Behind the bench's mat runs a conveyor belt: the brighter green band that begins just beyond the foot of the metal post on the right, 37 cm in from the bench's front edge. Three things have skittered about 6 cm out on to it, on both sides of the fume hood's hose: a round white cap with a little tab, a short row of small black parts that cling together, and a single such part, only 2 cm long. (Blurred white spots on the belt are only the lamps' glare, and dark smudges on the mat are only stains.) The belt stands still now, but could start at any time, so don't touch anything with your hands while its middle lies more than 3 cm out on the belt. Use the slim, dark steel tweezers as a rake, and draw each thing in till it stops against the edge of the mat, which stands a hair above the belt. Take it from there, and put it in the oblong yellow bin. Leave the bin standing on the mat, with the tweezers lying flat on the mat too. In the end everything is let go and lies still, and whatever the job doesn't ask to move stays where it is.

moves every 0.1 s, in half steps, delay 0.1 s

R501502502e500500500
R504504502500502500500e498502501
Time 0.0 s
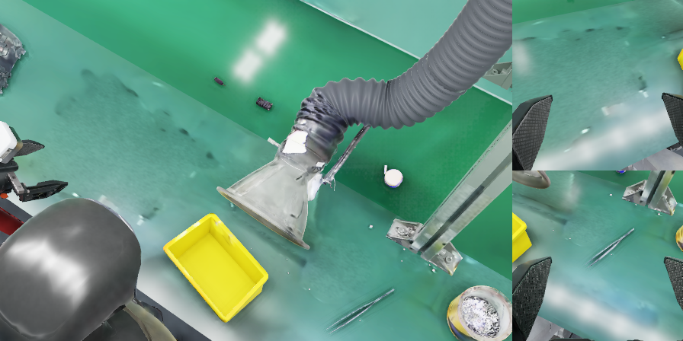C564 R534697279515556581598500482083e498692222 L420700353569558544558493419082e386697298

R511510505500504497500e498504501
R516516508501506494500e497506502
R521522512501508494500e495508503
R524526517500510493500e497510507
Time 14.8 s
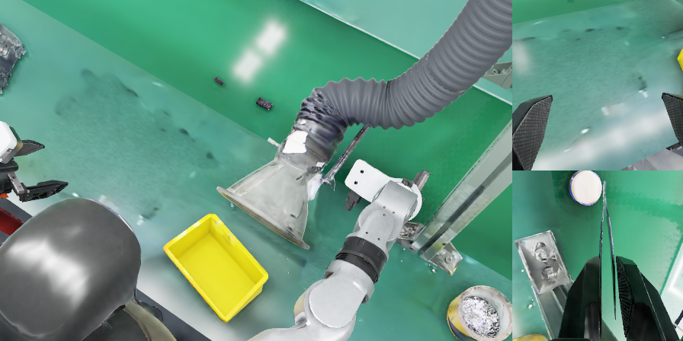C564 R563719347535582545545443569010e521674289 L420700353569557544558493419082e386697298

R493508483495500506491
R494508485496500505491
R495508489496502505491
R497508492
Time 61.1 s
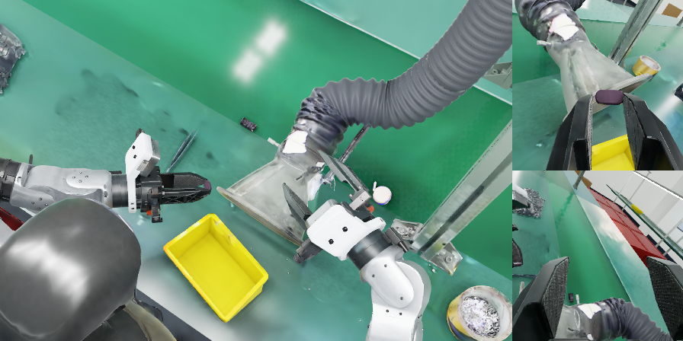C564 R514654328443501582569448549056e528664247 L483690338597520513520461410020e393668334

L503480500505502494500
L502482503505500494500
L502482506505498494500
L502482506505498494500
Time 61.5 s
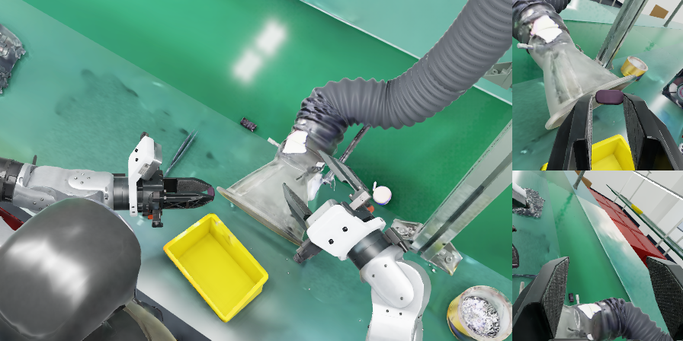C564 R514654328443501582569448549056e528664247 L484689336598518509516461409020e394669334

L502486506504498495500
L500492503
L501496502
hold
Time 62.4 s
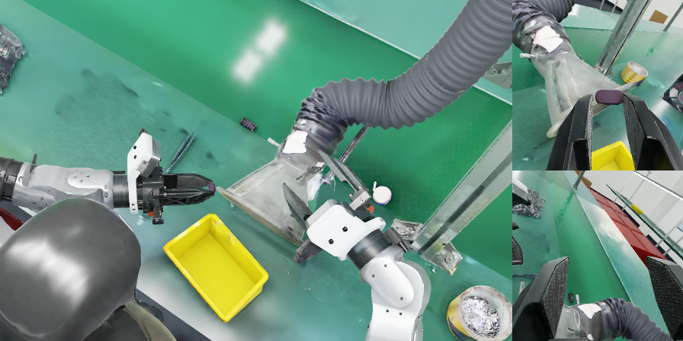C564 R514654328443501582569448549056e528664247 L484687336598516510516461409020e394670334

L522526465511526505500e519522516
L529548448517540510500e532534524
L534572430523554518500e545540529
L530596418528564526500e559540532
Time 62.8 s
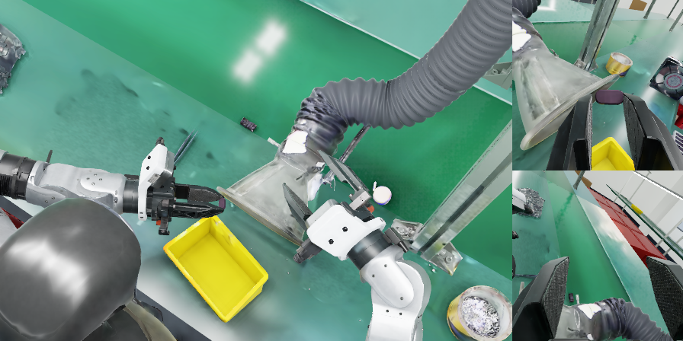C564 R514654328443501582569448549056e528664247 L489690329598516493498468405020e399674337

L525616411536570533500e575536533
L513634415542572542500e586528532
L500646427548572547500e594518526
L486650449552568554500e597508520
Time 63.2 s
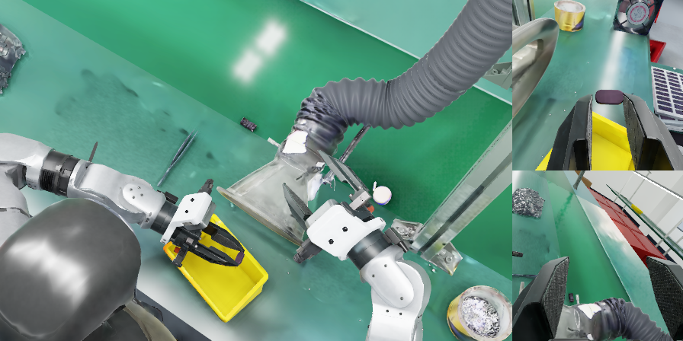C564 R514654328443501582569448549056e528664247 L494706312583536458460485409020e412680343

L474642474557560553500e594500512
L470626502557550550500e587492505
L471602521553540544500e573488500
L478576531544528535500e558488496
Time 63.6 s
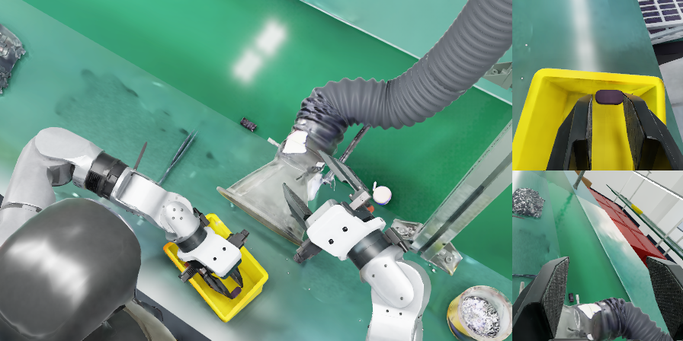C564 R514654328443501582569448549056e528664247 L492728306550570449432496427020e428680345

L484548529531516522500e535492497
L491526521516506513500e516494498
L496510512508500504500
L499504506
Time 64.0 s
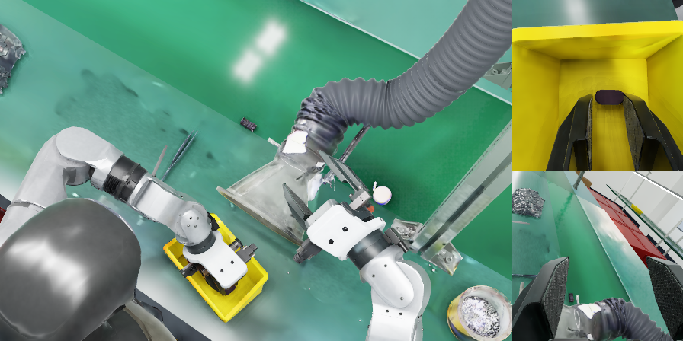C564 R514654328443501582569448549056e528664247 L489735309535583457425498434020e435679345

L501500504
hold
hold
hold
hold
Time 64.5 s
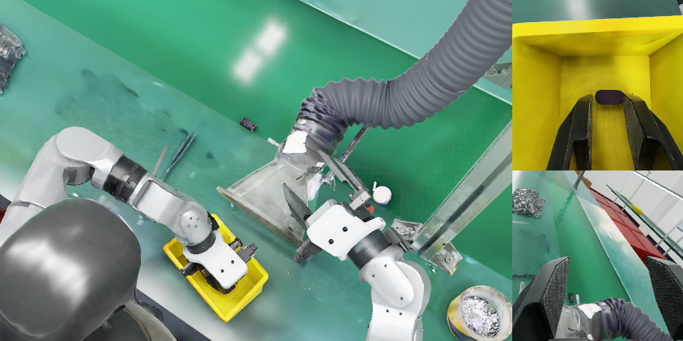C564 R514654328443501582569448549056e528664247 L489736310535584458425499434020e435679345

hold
hold
L500500500500500500514
L500500500500500500512
L500500500500500500508
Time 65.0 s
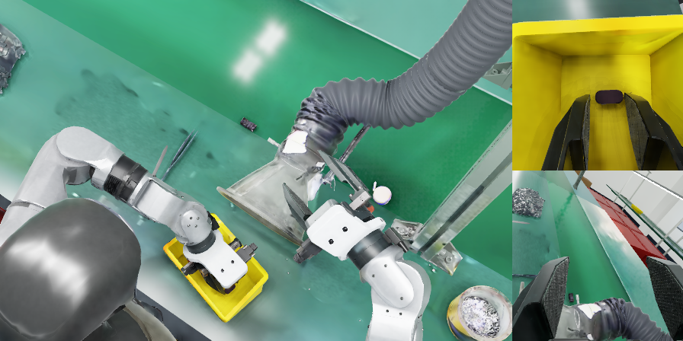C564 R514654328443501582569448549056e528664247 L489736310535584459425499434027e435679345

hold
hold
hold
L482464523497494492500
L466426546495486482500
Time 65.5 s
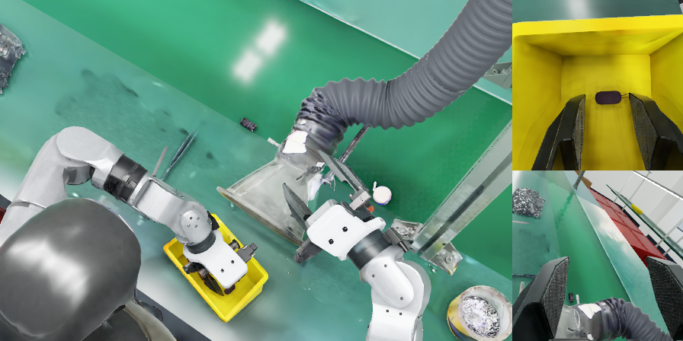C564 R514654328443501582569448549056e528664247 L489735311536584459426499433031e433678345

L467420547489480471500
L481434525486482463500
L490452524485480462500
L494456536488478459500
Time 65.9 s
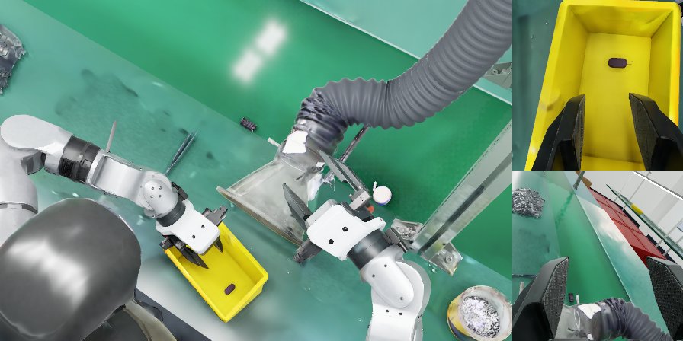C564 R514654328443501582569448549056e528664247 L482725320553576462436506423031e417673346

L496456540490478458500
L494456541490478458500
L495456545491476460500
L492456547491474460500
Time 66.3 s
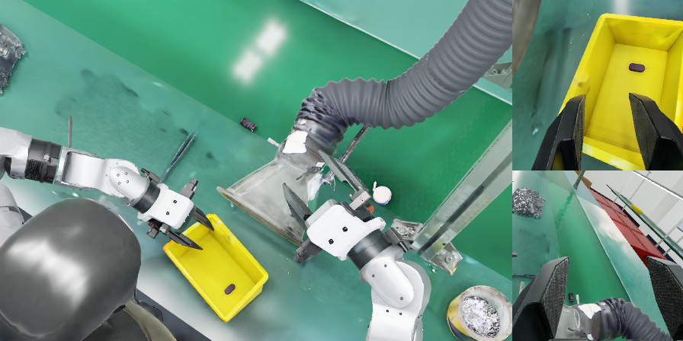C564 R514654328443501582569448549056e528664247 L480719327573559467451513414031e405672341

L491456550491474460500
L490458551490474461500
L490458551490474461500
L486456554490470461500
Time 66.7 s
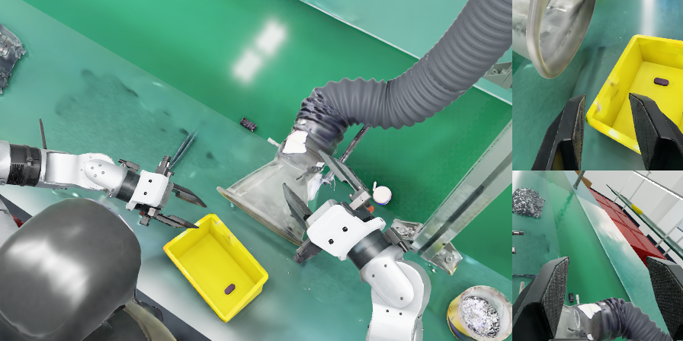C564 R514654328443501582569448549056e528664247 L478713335588540476467517407031e398672338

L485456555490470461500
L483456556490470461500
L489470540493480473500
L493484522497490485500
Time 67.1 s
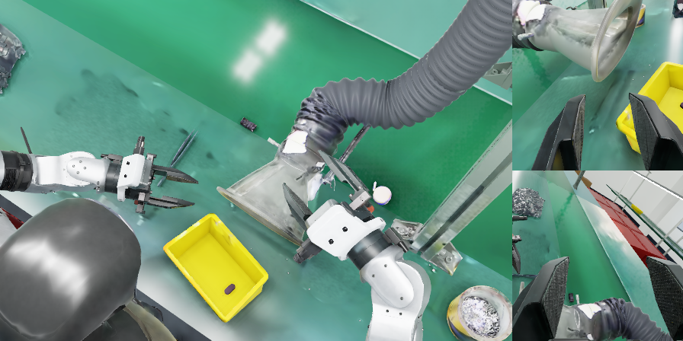C564 R514654328443501582569448549056e528664247 L475707343598519489486516402031e396673336

L497494510
L496500505
L496502505
L497502502
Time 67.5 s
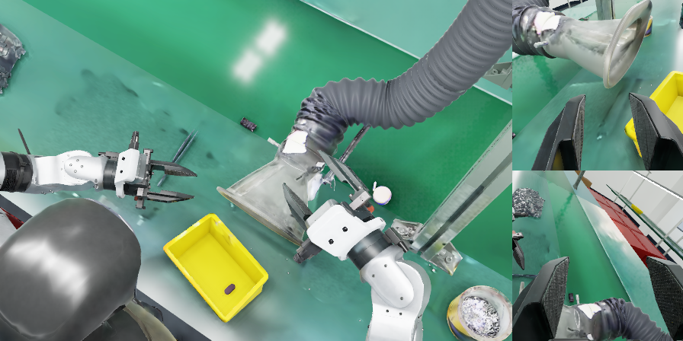C564 R514654328443501582569448549056e528664247 L475705344598515491489516402031e396674336

L498502504
hold
hold
hold
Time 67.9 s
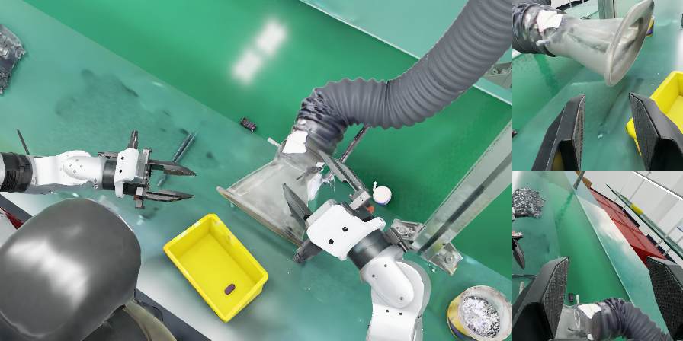C564 R514654328443501582569448549056e528664247 L475705345599515492490516402031e396674336

hold
L503502508500496500500e501502502
L514508534498484501500e509510506
L528520571494468502500e521522512
L540532609491452504500e535534519
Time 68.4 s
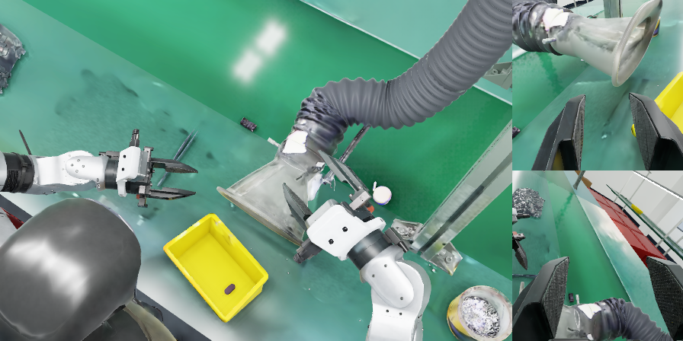C564 R514654328443501582569448549056e528664247 L476706348599514497495515401031e397676336

L544542635487438506500e551540523
L543552651484430509500e563542524
L540560650479424512500e575540523
L535570639475424517500e584536519
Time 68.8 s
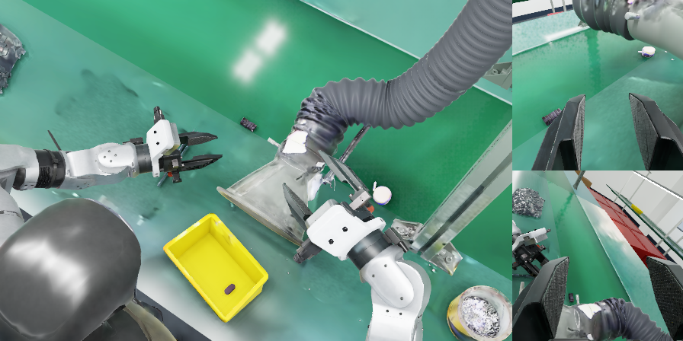C564 R514654328443501582569448549056e528664247 L485713369594517530530506405031e407683340

L530574619475426523500e590530513
L525572595474432526500e593522508
L521564568477438526500e589514501
L515552546478448525500e583506496
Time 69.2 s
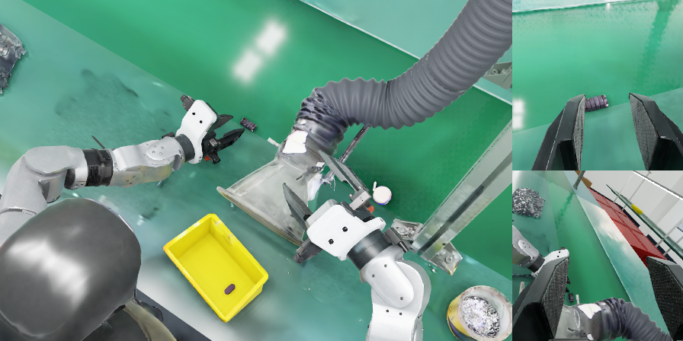C564 R514654328443501582569448549056e528664247 L493725387571534561566498425031e422689342

L510544525480460524500e569502493
L508530511485470520500e554498494
L505516507493482515500e535496495
L505500507499492508500e519494499
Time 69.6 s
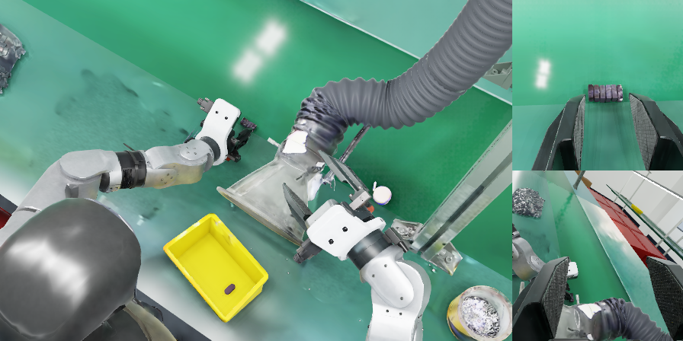C564 R514654328443501582569448549056e528664247 L495733390551550571582498442031e434690341

L502494506
L503492505
L505488504
L507488503
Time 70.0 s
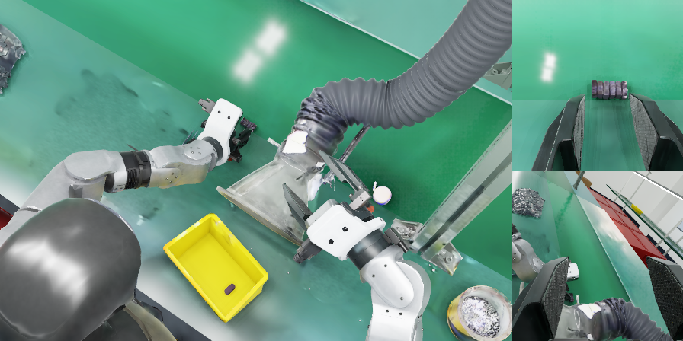C564 R514654328443501582569448549056e528664247 L495734391547552571584500445031e435690341

L507488503
L507490503
L506494501
hold
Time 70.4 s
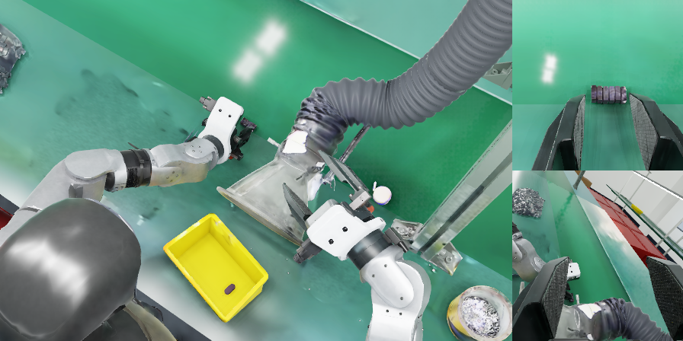C564 R514654328443501582569448549056e528664247 L495733391547551572584500445031e436689341

hold
hold
hold
L502504503500500500521
L503508505500500500521
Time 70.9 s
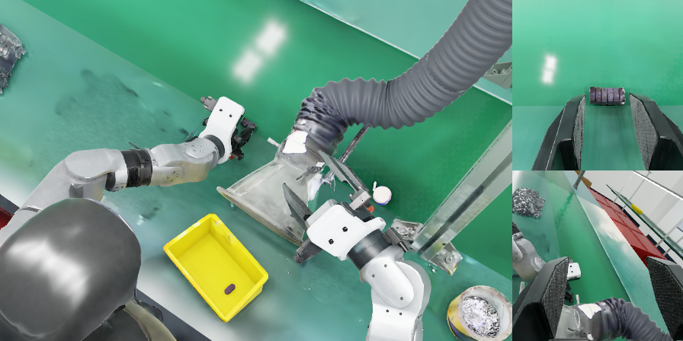C564 R514654328443501582569448549056e528664247 L496733391547551572583500445036e436689341

L503510508500498500511
L503508508
L502506510
L504504509
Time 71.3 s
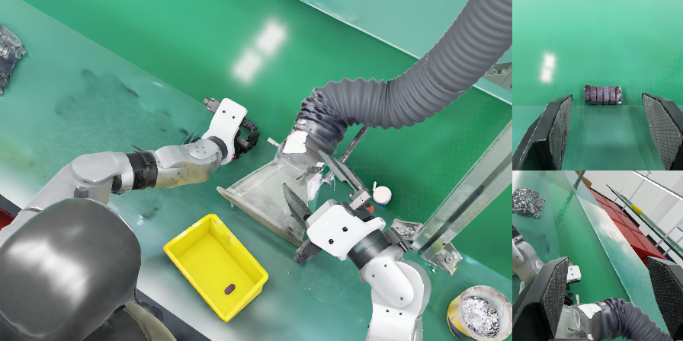C564 R514654328443501582569448549056e528664247 L497735391547552571583500445051e438690339

L503504508
L503506508
L503504508
L501504509
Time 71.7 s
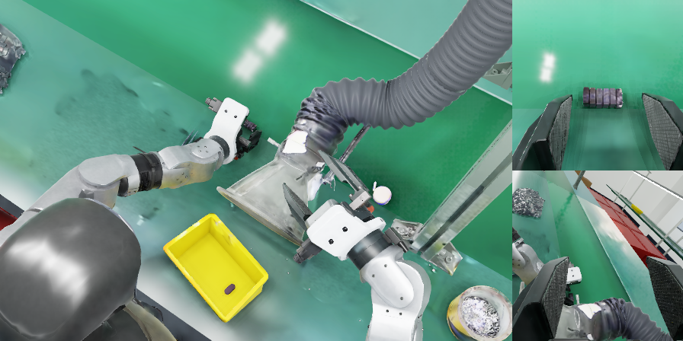C564 R514654328443501582569448549056e528664247 L498736392547552571584499445051e441691338

L501504509
L503504508
L503504508
L501504509
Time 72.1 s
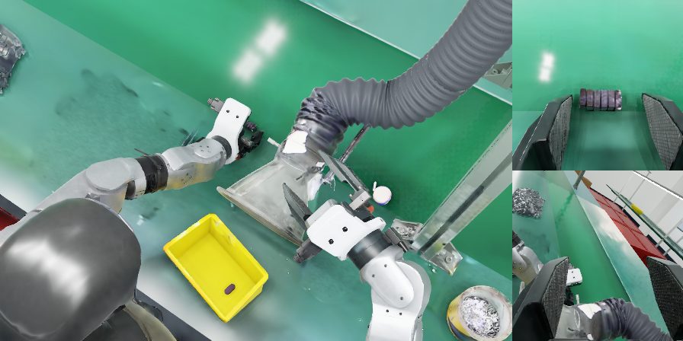C564 R514654328443501582569448549056e528664247 L499737393547552571584499445051e443691337

L501504509
L500502507
L497500507
L498496504
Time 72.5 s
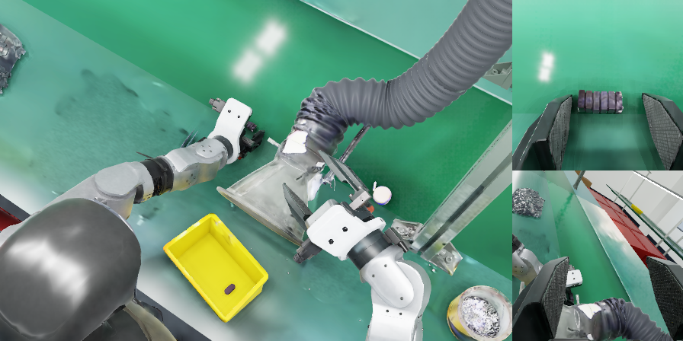C564 R514654328443501582569448549056e528664247 L499739394547552571584499446051e446692335

L500496503
L500496503
hold
hold
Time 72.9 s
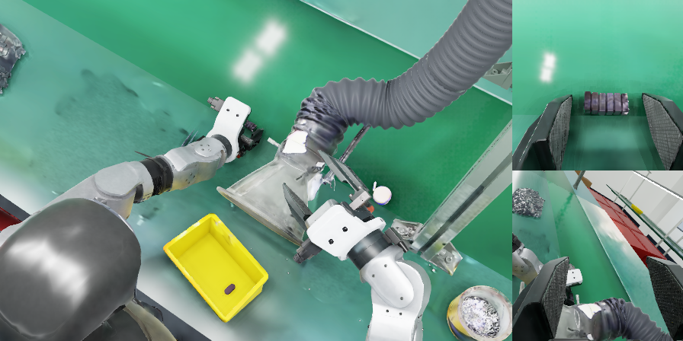C564 R514654328443501582569448549056e528664247 L498738394547552572584499446051e446692335

hold
hold
hold
L500500500500500500494
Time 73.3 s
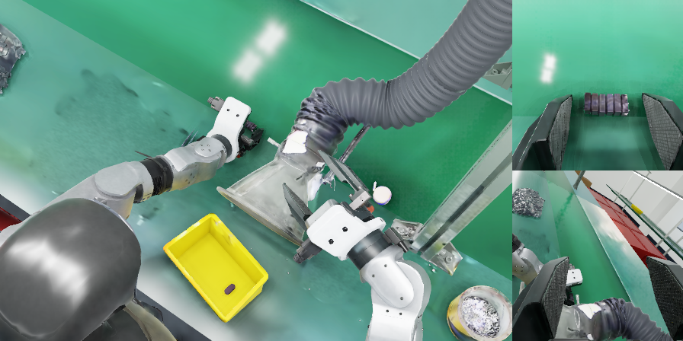C564 R514654328443501582569448549056e528664247 L498738394547551572584500446051e446692335

L500500500500498500494
L500500500500500500487
L500500500500500500487
L500500500500500500487
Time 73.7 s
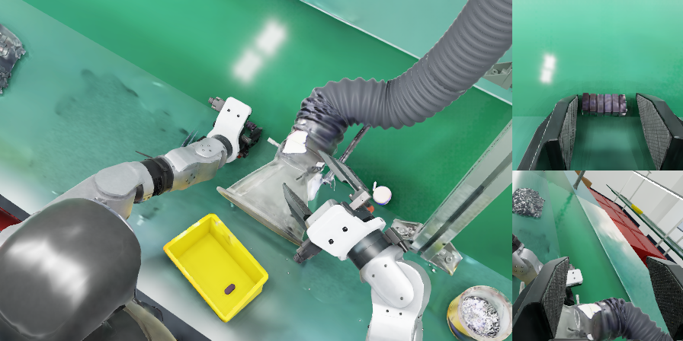C564 R514654328443501582569448549056e528664247 L499738394547551572584500445039e446692335

L497500502500498500487
L500500500500500500487
L500500500500500500487
L498500501500500500494
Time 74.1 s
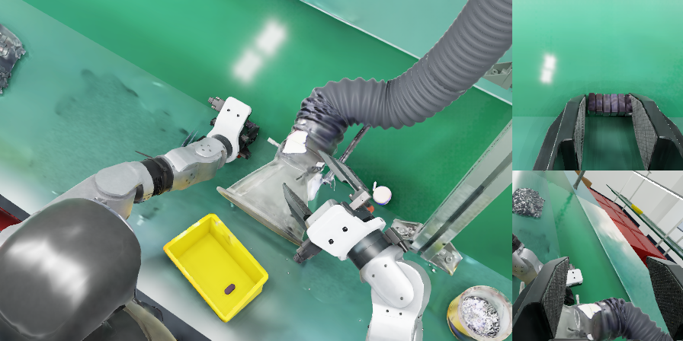C564 R514654328443501582569448549056e528664247 L499738394547551572584500445030e446692335

L500500500500500500494
L500500500500500500494
L500502500500500500504
hold
